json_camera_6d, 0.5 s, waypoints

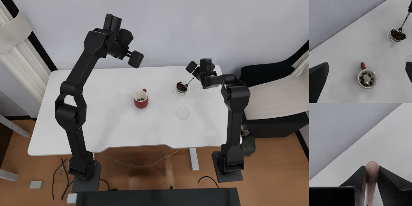R 266 -185 1139, 2 -35 94, 80 57 20, 9. L -109 -212 844, 35 -3 93, 82 49 -29, 86. Camera 1032, 1 -51 -86
{"right": {"position": [0.266, -0.185, 1.139], "rotation": [0.606, -0.741, -0.289, 0.795, 0.572, 0.199], "gripper": 0.009}, "left": {"position": [-0.109, -0.212, 0.844], "rotation": [0.453, -0.868, -0.201, 0.818, 0.495, -0.293], "gripper": 0.086}}

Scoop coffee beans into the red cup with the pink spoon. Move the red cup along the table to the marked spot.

{"right": {"position": [0.281, -0.180, 1.163], "rotation": [0.759, -0.650, 0.022, 0.620, 0.733, 0.278], "gripper": 0.000}, "left": {"position": [-0.109, -0.212, 0.844], "rotation": [0.453, -0.869, -0.202, 0.818, 0.495, -0.292], "gripper": 0.086}}
